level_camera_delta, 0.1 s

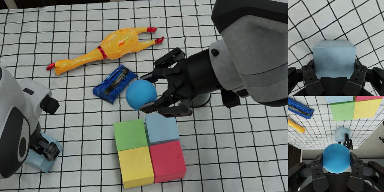R 6 614 321, -82 57 -4, 5 0 -100, 49. L -249 786 266, 0 100 -1, 89 0 -46, 65. Camera 839, 0 89 46, 100 0 0

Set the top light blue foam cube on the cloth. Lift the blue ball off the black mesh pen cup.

R501500500500500500460 L500500500500500500465
